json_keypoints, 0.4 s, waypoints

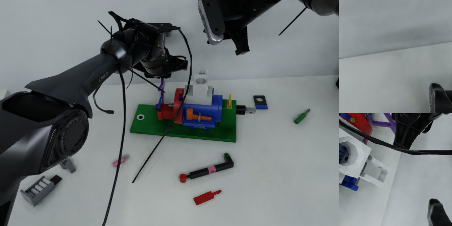R 538 -54 220, 48 45 -76, 74 26 62, 19. L 575 63 90, 59 -8 -81, -14 -99 -1, 13. Camera -12 20 547, 69 4 -72, 0 -100 -5
{"right": {"points": [480.7, -108.3, 310.3, 523.6, -59.4, 207.5, 552.4, -49.4, 231.7]}, "left": {"points": [504.9, 72.1, 186.6, 572.9, 46.2, 89.7, 577.5, 79.0, 89.9]}}

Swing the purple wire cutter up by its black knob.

{"right": {"points": [481.2, -108.5, 309.5, 523.3, -59.3, 206.5, 552.6, -49.0, 231.0]}, "left": {"points": [506.1, 73.4, 183.0, 573.8, 49.1, 85.9, 577.5, 77.4, 85.6]}}
